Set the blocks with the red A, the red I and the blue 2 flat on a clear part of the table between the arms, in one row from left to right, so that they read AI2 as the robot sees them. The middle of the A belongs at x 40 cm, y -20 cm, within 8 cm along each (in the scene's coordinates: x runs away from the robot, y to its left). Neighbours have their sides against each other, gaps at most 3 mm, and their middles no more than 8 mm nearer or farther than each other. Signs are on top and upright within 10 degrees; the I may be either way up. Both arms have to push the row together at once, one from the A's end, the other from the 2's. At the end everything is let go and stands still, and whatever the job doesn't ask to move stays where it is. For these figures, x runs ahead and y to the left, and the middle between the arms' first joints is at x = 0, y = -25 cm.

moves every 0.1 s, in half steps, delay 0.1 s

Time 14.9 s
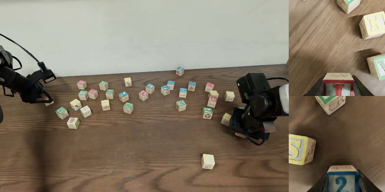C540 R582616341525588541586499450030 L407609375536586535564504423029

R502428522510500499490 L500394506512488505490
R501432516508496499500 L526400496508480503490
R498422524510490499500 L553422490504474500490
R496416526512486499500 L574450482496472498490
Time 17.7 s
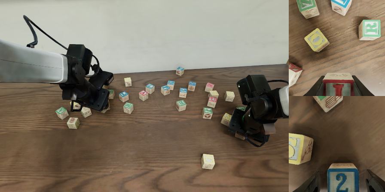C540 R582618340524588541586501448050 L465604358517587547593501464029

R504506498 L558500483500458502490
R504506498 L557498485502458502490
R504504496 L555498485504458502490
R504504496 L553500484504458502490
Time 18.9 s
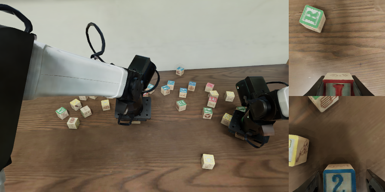C540 R583619339527588540584499447050 L493606348503588547600499496029

L509500513503482506490
L509500513503482506490
L509500513506482504490
L507500513506484504490
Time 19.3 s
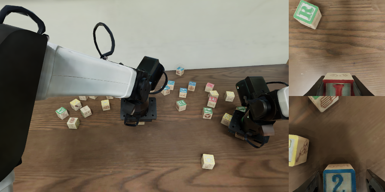C540 R583619339527588540584499447050 L496607348500589546600499502029

R500500500500500500465 L501500512503486506490
R500500500500500500465 L497500514503490506490
R500500500500500500484 L497500516505492506490
R498500500500500500486 L495500516505492506490
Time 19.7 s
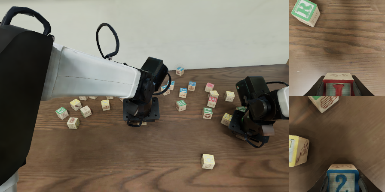C540 R583618339527588540584499446030 L497607347499589546600498505029

R500500500500500500486 L495500516505492508490
R500500500500500500486 L495500516505494508490
L497500512503496506490
L495498508
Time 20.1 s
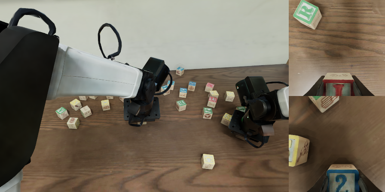C540 R583618339527587540585499447030 L497607348497588547600500507029

L498498504
hold
hold
hold
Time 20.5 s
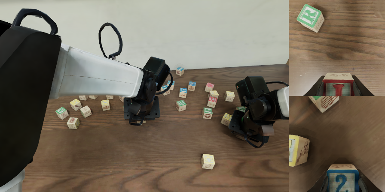C540 R583618339527587540585499447030 L496607349495587548600501508029

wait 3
R503490510504500500490 L504518498
R504482522506500500490 L506536499
R504468520506500500490 L504552496498500498490
R502452518506498500490 L497564488
R502432518508498501490 L491564483494500501490
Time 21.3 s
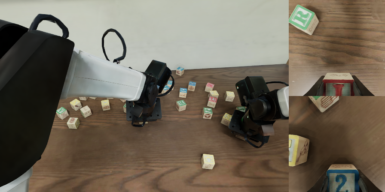C540 R583618339527588539585498447030 L498610351496586550600500508029

R502414522512498501490 L492558481494500501490
R500396530516494501490 L493540483
R498392530516488501490 L493526485
R478406528514484501490 L493518487
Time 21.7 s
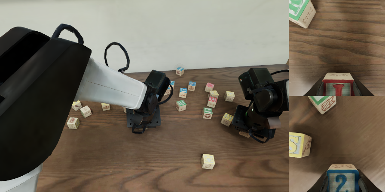C540 R583611338527589538585497447030 L498616350496587549600501508029

R459420529512480503490 L495516488
R441444529512480503490 L493516487
R427458530512478503490 L493516487
R425466528510480503490 L495514488
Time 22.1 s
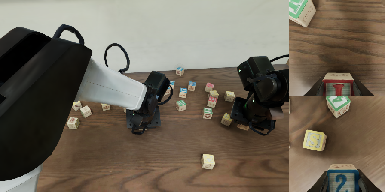C540 R578605339524588541589497455030 L497617350495587549600501508029

R427468530510482503490 L499508494
R429474528508486503490 L500504496498500498527
R432484524506486502490 L500502498498500498527
R432486524506488502490 L500488498498500498518
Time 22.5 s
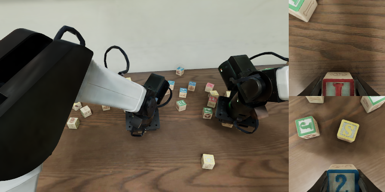C540 R565604341518588544594498466030 L497618349495588548600501508046

R432484526506488500490 L500476500
R429480530508488501490 L500448500
R431480528508488501490 L503418508
R431482528508488503490 L512390529511512493500
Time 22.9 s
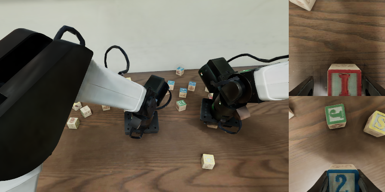C540 R554606342514589544597498475030 L495619345493590542600505508055

R429482528508488503490 L516374548517524489500
R427482530508486503490 L515396563515538491500
R425480530510486503490 L502428574510546495500
R427480530510486503490 L499454580508552497500
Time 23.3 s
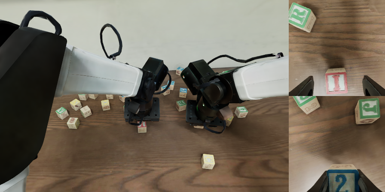C540 R543607343510589545599497483030 L497607351501589546600500498055

R425482530508486503490 L501476580506558499500
R425482530508488503490 L505494579504562500500
R423482530508486503490 L508496577504564500500
R423482528508486503490 L509490579506564499500
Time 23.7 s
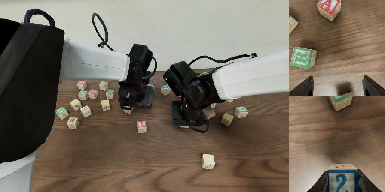C540 R532608344506589546600497492030 L496606363513588546597499475055

R424484526506486502490 L510488577506562499500
R448482524506490502490 L508486553506548499500
R454482522506492502490 L508486547506544499500
R458482521506492502490 L506484545506542499500
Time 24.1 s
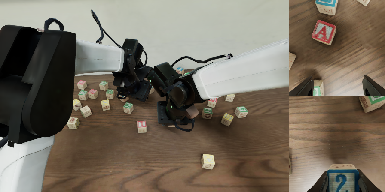C540 R522609346502589546600498499030 L496607374524588541588498453055

R452482520506490502490 L506484553508540497500
R462482517504492502490 L501486538506530497500
R468480517504492502490 L501488532506528497500
R473480516504492502490 L503484530506526497500
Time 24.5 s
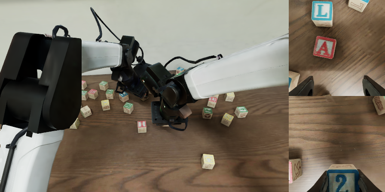C540 R518610347501588547600498502030 L496608379530588537580498440055

R473482514504490502490 L501484530506524497500
R473482512504490502490 L498486528506520497500
R473482514504490502490 L498486528506520499500
R471482514504490502490 L498486528506520499500
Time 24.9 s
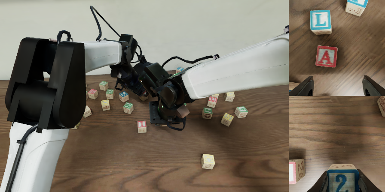C540 R516610347500588547600498504030 L497608382534587535574498433055

R469482515504490504490 L498486528506520497500
R473482514504492504490 L496486522506514497500
R477480514504494504490 L497486516504510496500
R477478514504494504490 L497486510504508496500
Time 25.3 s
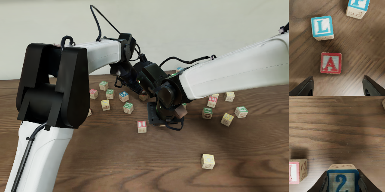C540 R515610347500588547600497506030 L497608385536587533570498429055

R479478514504494504490 L499484510504506496500
R479480512504494504490 L497486508504506496500
R481482510504494504490 L497486510504504498500
R483484507502496504490 L495488508
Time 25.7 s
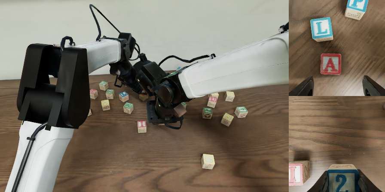C540 R514609348499588548600498507030 L497607385537587533569498427055

R490490503 L498492506
R494494501
hold
hold
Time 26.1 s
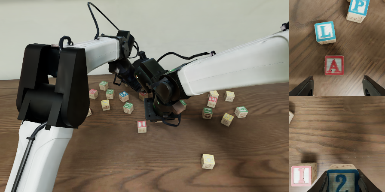C540 R512607349497587548600499508030 L497606386538586534568499426055

hold
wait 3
R498518498 L509514515502500498500
R494534496 L520526530502500496500
R495550494 L522550528502500494500
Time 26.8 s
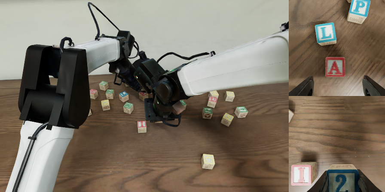C540 R511608349496587549600500509030 L497607388538586534568499426055

R503564486 L519566518
R513566483496502496490 L514560505
R517562483495502494490 L511560491
R515544485496502496490 L509546487494498500500
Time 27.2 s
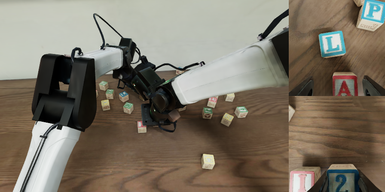C540 R509614350494587549599501510030 L499614393540584537567501426055

R515530487 L507534485494498500500
R515522487 L507522487
R515520487496502496490 L505516488
R515520487496504496490 L505514488
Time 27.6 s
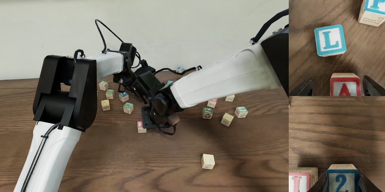C540 R509616350495587549599501510030 L499618393540584537567500426055

R515520487 L505512488
R513516489 L505508492
R508510495 L504498498
R504504498500502498523 L504496500500500498460
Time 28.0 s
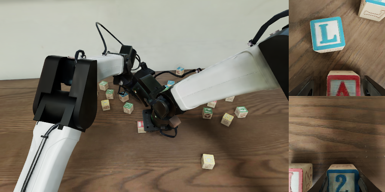C540 R511619348496588548600499510030 L498620391540585535568499427055

R504502500502502498523 L504496500500500500460
R504500500502502498516 L504496500502500500481
L504496500502500500487
L502496498500500500487
